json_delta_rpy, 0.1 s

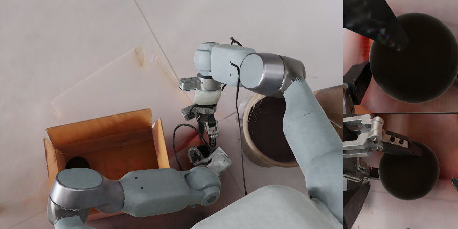R 291 -154 74, -68 37 -63, 66 -7 -75, 101. L 259 -135 43, 29 -27 -92, -94 -28 -22, 87. Camera 121 63 1446, 22 -12 -97, -47 -88 0

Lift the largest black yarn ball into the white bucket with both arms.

{"right": {"position": {"x": -5.0, "y": 1.7, "z": -5.2}}, "left": {"grip": 0.47}}
